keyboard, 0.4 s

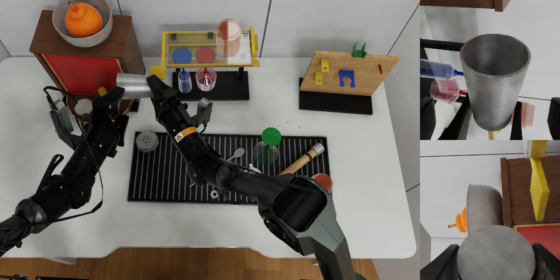R -127 758 451, -53 -4 85, -9 100 -1, 49. L -195 738 392, 28 28 92, 7 -96 27, 78. Camera 1001, 0 92 39, 100 0 0

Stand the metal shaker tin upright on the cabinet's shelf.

R> x13 L> d10 f8 w23 j1
